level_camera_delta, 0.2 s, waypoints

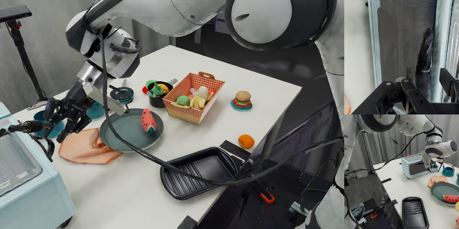R -325 441 471, -55 59 -60, -42 -81 -41, 44. Camera 642, 0 61 79, 100 0 0

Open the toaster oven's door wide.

R493507495503501502499
